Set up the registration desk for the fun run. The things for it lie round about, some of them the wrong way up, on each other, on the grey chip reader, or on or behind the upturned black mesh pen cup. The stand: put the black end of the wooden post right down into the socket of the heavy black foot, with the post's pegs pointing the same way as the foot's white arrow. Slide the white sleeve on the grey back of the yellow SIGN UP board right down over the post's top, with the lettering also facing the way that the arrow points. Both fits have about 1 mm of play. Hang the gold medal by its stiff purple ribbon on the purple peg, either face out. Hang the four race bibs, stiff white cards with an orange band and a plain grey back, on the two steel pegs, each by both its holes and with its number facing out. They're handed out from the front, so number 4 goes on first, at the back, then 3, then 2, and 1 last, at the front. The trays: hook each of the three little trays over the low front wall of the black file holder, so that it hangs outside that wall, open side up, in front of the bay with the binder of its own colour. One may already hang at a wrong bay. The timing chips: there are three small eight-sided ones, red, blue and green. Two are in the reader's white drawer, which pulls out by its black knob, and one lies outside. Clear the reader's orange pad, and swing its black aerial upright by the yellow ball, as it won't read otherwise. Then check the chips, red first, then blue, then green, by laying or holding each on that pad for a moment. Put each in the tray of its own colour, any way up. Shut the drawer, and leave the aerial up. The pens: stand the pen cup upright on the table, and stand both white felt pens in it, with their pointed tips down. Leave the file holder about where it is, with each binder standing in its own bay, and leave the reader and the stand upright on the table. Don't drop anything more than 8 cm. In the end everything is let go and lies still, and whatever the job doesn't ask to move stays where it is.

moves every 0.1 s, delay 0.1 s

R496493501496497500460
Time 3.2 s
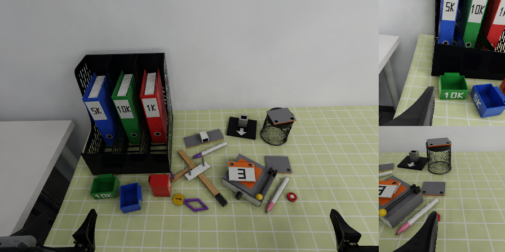C548 R580614288501537593600501498100 L433610290502529596600492501100

R491485502492495500460
R483472509485491500460
R477464515480488500469
R467463526476485499482
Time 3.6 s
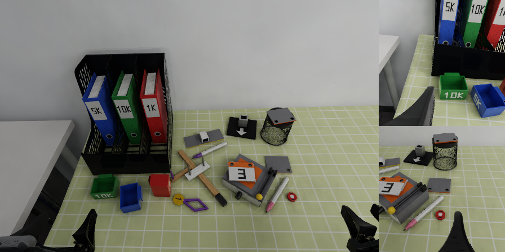C548 R576606290494550587600502506041 L433610290502529596600492501100

R461466534474484498494
R454476541473484496500
R449484546473485494500
R444499546474486493500
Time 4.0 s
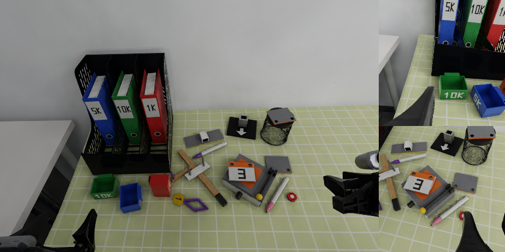C548 R561596303480573565597505524035 L433610290502529596600492501100

R440509545475486492500
R438521540477487491500
R437528535478487490500
R437536527480488490500
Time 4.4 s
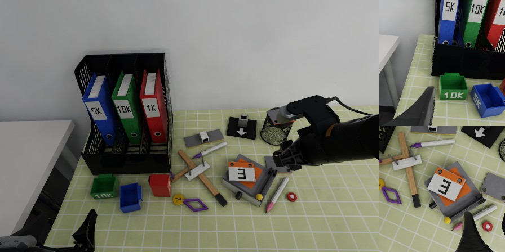C548 R543601316479589542593504536035 L433610290502529596600492501100

R439542522481489490500
R441549514482490489500
R443553509483490489500
R448553502485491489500
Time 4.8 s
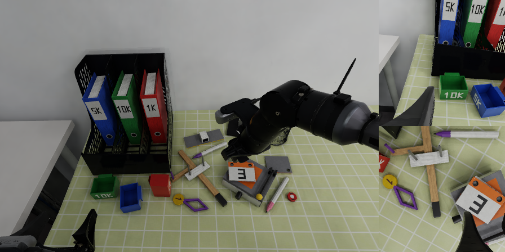C548 R523615324486597519588503548035 L433610290502529596600492501100

R453553498486492490500
R465543495489494492500
R475533494492496494500
R485522495495497495500
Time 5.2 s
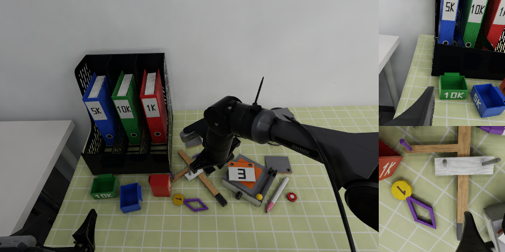C548 R508632324495600504583502556035 L433610290502529596600492501100

R490515496496498497500
R494508497498499498500
R497504498
R499501499
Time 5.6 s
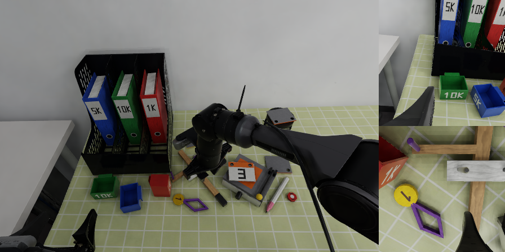C548 R505636323498600501582501558035 L433610290502529596600492501100

R499501499
hold
R500506498498501498500
R502512498497500497500
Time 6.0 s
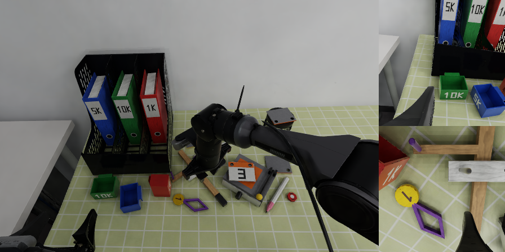C548 R505637323498600500582501558035 L433610290502529596600492501100

R503520497496500495500
R504524497495500494500
R504522497495500495500
R504519498496500495500
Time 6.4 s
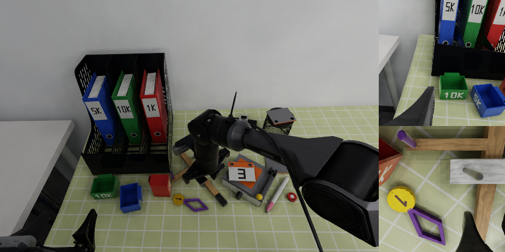C548 R506643322503600495582500557035 L433610290502529596600492501100

R504513499498500497500
R503509500499500498500
R502504500
R502503501
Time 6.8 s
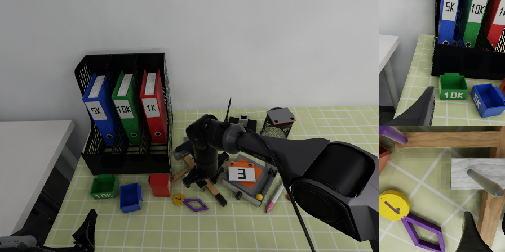C548 R506647321506600492582500557035 L433610290502529596600492501100

R502502501
R502501501
R502501501
R502501501
R502501501
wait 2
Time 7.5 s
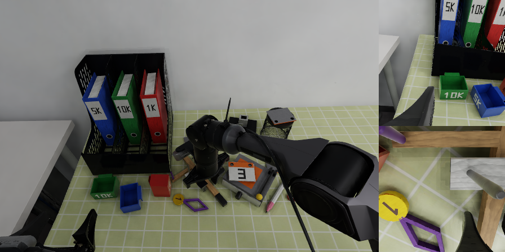C548 R506647321506600492582499557035 L433610290502529596600492501100

hold
R500501499499500499473
R500501499499500499473
R500500500500500500487
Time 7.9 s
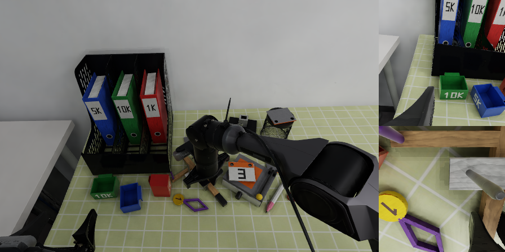C548 R507647321506599492582499557019 L433610290502529596600492501100

R500500500500500500493
R500500500500500500493
R500500500500500500493
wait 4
R500488501502500502490
R499476501504500504490
R505457494505500507490
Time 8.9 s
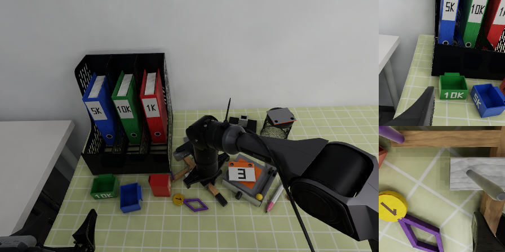C548 R507647321506600492582499557016 L433610290502529596600492501100

R510442489507501511490
R518437475505502513490
R524440466503502514490
R522452465502502515490
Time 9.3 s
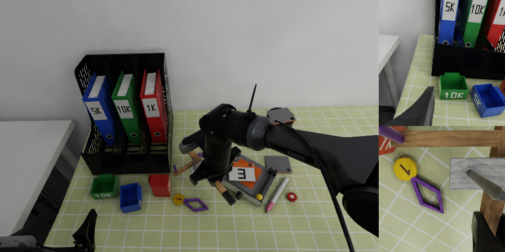C548 R511631315498600497583503556016 L433610290502529596600492501100

R517463468503502516490
R501477483507503520490
R487486496510504523490
R472493518515507527490
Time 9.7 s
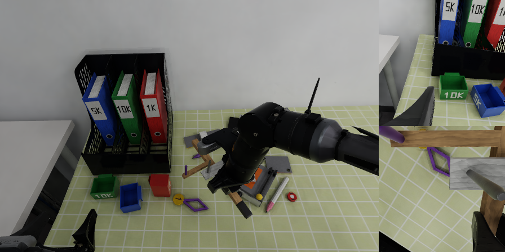C548 R516620305482598500583515554016 L433610290502529596600492501100

R463495534519510529490
R465495551524515528490
R470494561527518526490
R485495568529522521490
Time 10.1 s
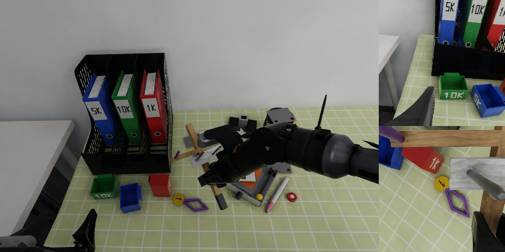C548 R506621314457587522583528549016 L433610290502529596600492501100

R498496571529525518490
R517494569530528512490
R531491566530530509490
R549490559530532502490
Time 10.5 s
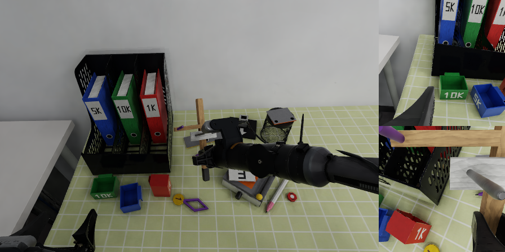C548 R504622335453567558588531536016 L433610290502529596600492501100

R560488552530534498490
R569486540529533493490
R575484532528534490490
R576482519526532487490
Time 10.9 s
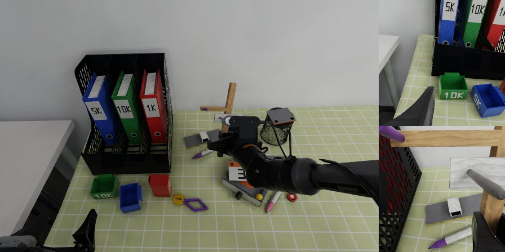C548 R521621350480545587597521511016 L433610290502529596600492501100

R575481510523530485490
R562482503518524486490
R549484499514519488490
R535487498510514490490
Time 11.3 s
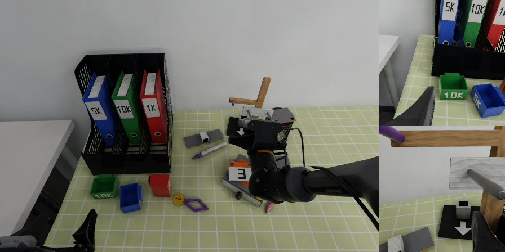C548 R543616354514523596598507484016 L433610290502529596600492501100

R526489497507510492490
R518492498505507495490
R512494498503504496490
R509496499502503497490
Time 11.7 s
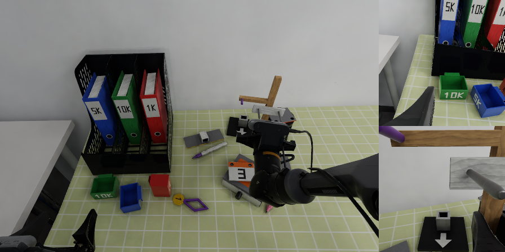C548 R547614353521518596597503478016 L433610290502529596600492501100

R508496499502503498490
R508496499502503498490
R508496499502503498490
R506497500501502498490
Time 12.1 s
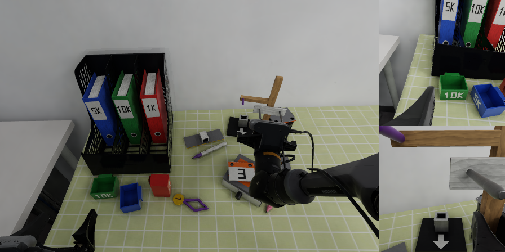C548 R548614353523517596597503477016 L433610290502529596600492501100

R504498500
R503499500
hold
hold
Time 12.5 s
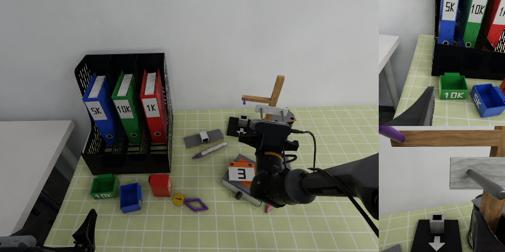C548 R549614353524516596597501475016 L433610290502529596600492501100

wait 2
R497499506
R495498511
R490497522502500500490
R485498530
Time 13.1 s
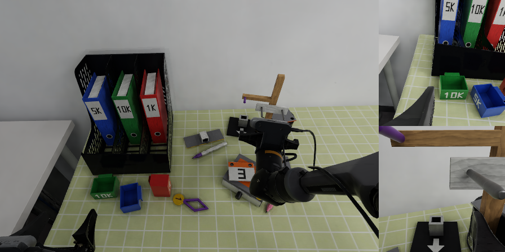C548 R550613355525515596597501475016 L433610290502529596600492501100

R483500537501499500490
R482500539501499499490
R484499541
R484499541502499499490
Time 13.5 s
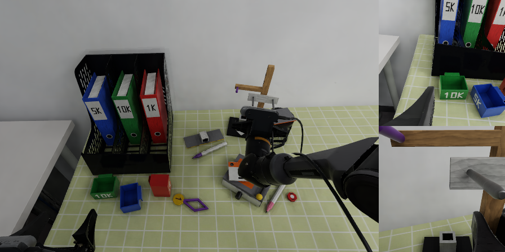C548 R546613366526513596596501473016 L433610290502529596600492501100

R486499540
R487500539502498499490
R490505528
R492510518
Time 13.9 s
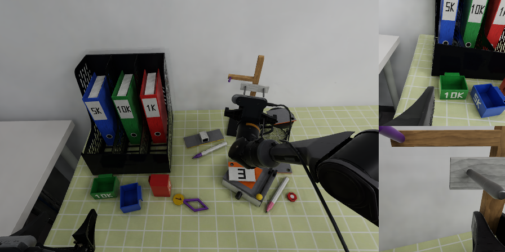C548 R543613378527510596596501473016 L433610290502529596600492501100

R493511509
R493509506
R493503504
R494500504
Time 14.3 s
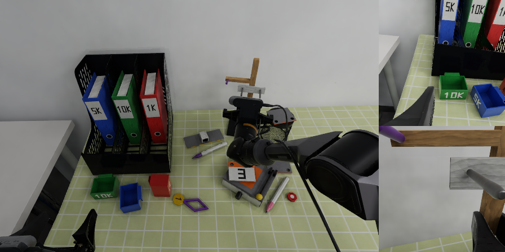C548 R543617381527511596596498473016 L433610290502529596600492501100

R495497504
R495497503
R495497503
R495497503
R496498503
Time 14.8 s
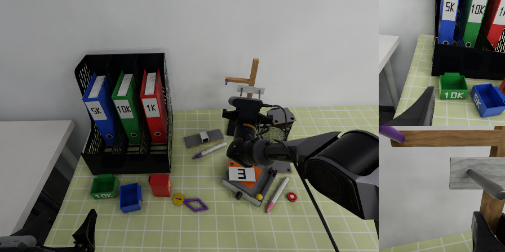C548 R542617381526510596596499474016 L433610290502529596600492501100

R497499502
R498500501
hold
hold
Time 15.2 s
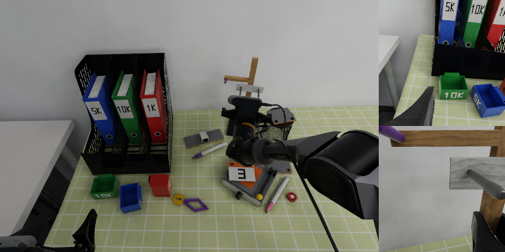C548 R542617381525510596597500475016 L433610290502529596600492501100

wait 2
R500501500
R500503500
R500504500
R500505500
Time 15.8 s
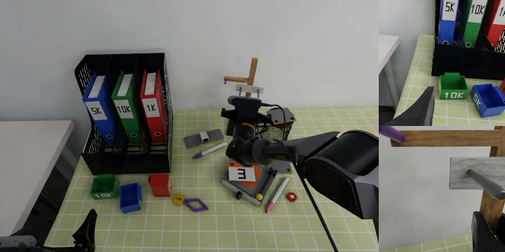C548 R541618382525510596597500475016 L433610290502529596600492501100

R500504500
R501502500
R501504500
R501506500
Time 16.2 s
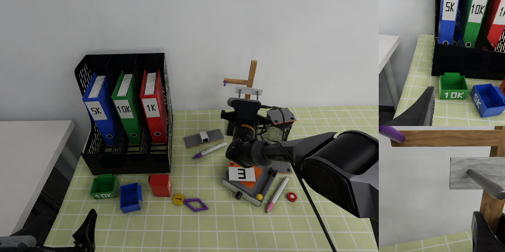C548 R541620382525511596597500475016 L433610290502529596600492501100

R501512500
R500516500
R500515500
R501512500
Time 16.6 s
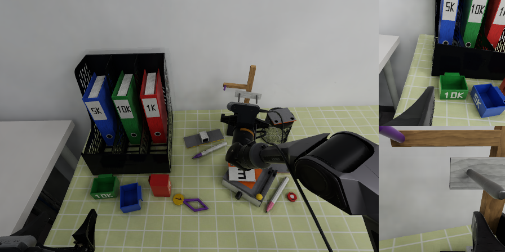C548 R541625382525512596597500475016 L433610290502529596600492501100

R501507499
R501503499
hold
hold
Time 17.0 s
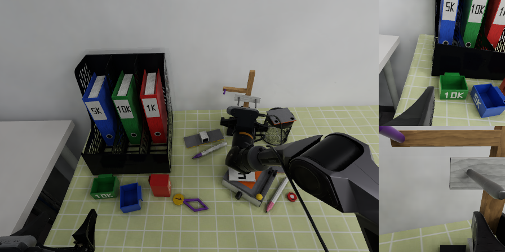C548 R541627382525511596597500475016 L433610290502529596600492501100

hold
hold
hold
hold
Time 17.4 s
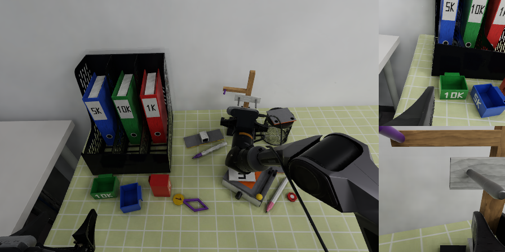C548 R541627382525510596597500475016 L433610290502529596600492501100

hold
hold
R500500500500501500516
R500500500500501500516
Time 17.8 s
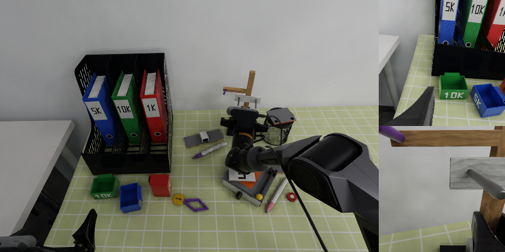C548 R541627382525510596597500475017 L433610290502529596600492501100

R500500500500501500511
hold
hold
hold
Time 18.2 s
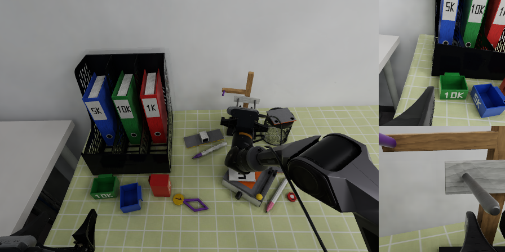C548 R542627382526510596597501474030 L433610290502529596600492501100

hold
hold
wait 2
R495500488499499500500
R491500475498499501500
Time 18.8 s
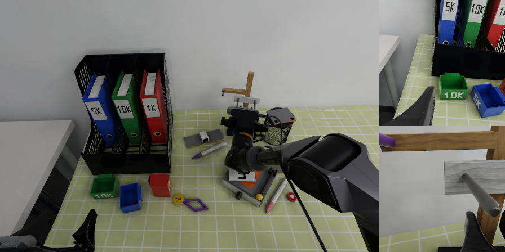C548 R542627382526510596596500474030 L433610290502529596600492501100

R493493456496497500500
R496483444495495500500
R505476446494492501500
R511474453493489502500
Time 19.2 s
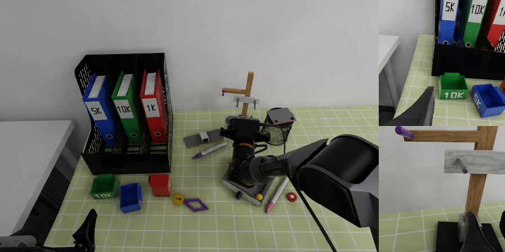C548 R539626368522515596597497478030 L433610290502529596600492501100

R508478471489485506540
R502484486485482510540
R499487496481480511540
R499488499478479510522
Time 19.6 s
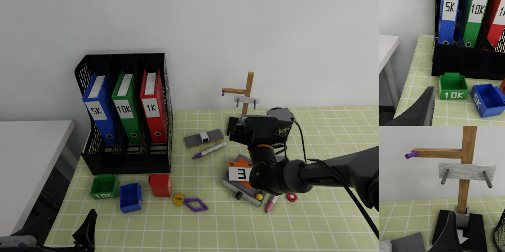C548 R541617359506527596600502494071 L433610290502529596600492501100

R506487495477480506509
R512486491477481503500
R524485485477485498500
R534485480476488495500
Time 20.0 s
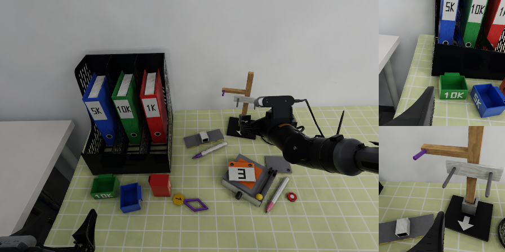C548 R544613358483550585599511513086 L433610290502529596600492501100

R544489478476492491500
R550491479477495488500
R546498493480499488500
R540502506483501489500
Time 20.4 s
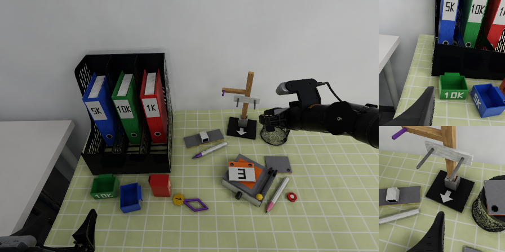C548 R557609353481571568598506520086 L433610290502529596600492501100

R528508518488502492500
R521514522490502494500
R514514519492502496500
R511512514494502498500
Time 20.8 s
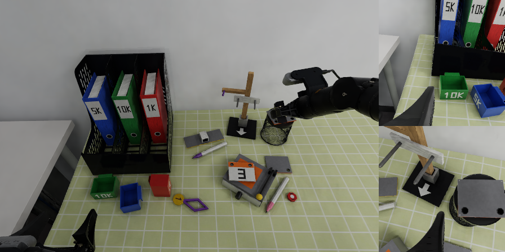C548 R565611359488580559598500520086 L433610290502529596600492501100

R508507506496502499500
R507504501498502499500
R505502499
R505502499
